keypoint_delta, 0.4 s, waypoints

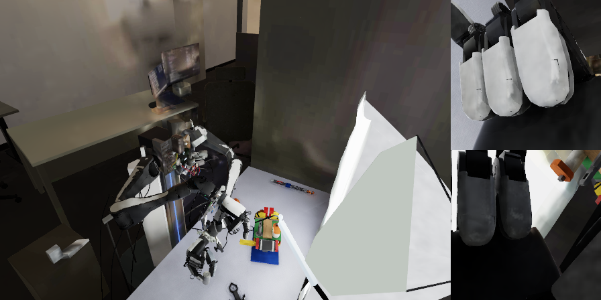R 25 815 700, 16 99 3, -90 14 41, 90, tips 28 132 76, 31 16 84, 22 77 10, 38 76 -3, 52 74 -17. L -76 1008 641, 24 74 -62, -85 -15 -51, 28, tips 33 -96 74, 33 -41 76, 21 -71 12, 35 -70 -1, 51 -70 -13. Camera 1092, 0 53 85, 100 0 0

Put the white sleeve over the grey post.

R500500500504499498495501502t500500500i500501500m500500500 L612401601488524534439520506r500500500
